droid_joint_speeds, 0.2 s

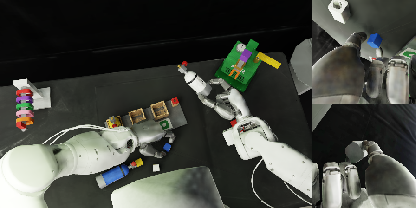R joints 22 -61 48 109 -56 -34 -4, 473 -189 176, 52 82 -24, -76 57 30, 40, tips -55 -70 201, -52 -120 200, -27 -76 100, -7 -79 93, 14 -82 85. L joints 99 -19 -52 85 -68 -28 14, 350 -45 21, -29 -42 -86, 77 -63 4, 38, tips -48 71 197, -47 119 197, -26 77 98, -6 78 94, 16 80 88. Camera 170 25 1028, 32 -6 -94, -18 -98 0

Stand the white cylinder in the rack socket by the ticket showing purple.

[0.00, 0.00, 0.00, 0.00, 0.00, 0.00, 0.00, 1.00, 0.000, 0.000, 0.000, 0.000, 0.000, 0.000, 0.000, 0.000, 0.000, 0.000, 0.000, 0.000, 0.000, 0.000, 0.000, 0.12, -0.09, 0.00, 0.09, 0.02, 0.06, 0.04, 0.58, 0.000, 0.000, 0.000, 0.000, 0.000, 0.000, 0.000, 0.000, 0.000, 0.000, 0.000, 0.000, 0.000, 0.000, 0.000]
